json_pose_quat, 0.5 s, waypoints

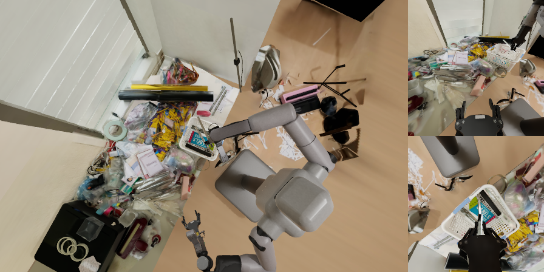R 463 28 154, 8 7 -99, 36 93 10, 14. L 259 426 154, 74 -32 -59, -40 -92 -1, 70. Camera 395 158 1406, 10 -10 -99, -74 -68 0
{"right": {"position": [0.463, 0.028, 0.154], "rotation": [0.033, 0.185, 0.981, 0.044], "gripper": 0.014}, "left": {"position": [0.259, 0.426, 0.154], "rotation": [0.090, 0.872, -0.183, 0.445], "gripper": 0.070}}

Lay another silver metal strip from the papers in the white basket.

{"right": {"position": [0.453, 0.051, 0.098], "rotation": [0.034, 0.140, 0.988, 0.052], "gripper": 0.000}}
